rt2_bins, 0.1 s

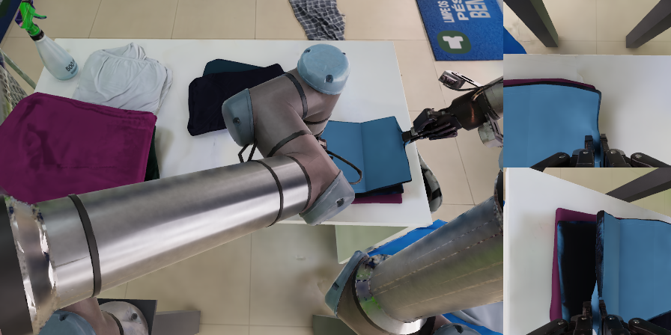R 462 -366 100, -1 59 -81, -1 81 59, 9. L 393 -78 101, 1 5 -100, 1 100 5, 9. Camera 76 -3 749, 41 3 -91, 3 -100 -2

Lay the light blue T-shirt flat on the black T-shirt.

0 128 128 127 128 128 128 255 128 128 127 128 128 128 254
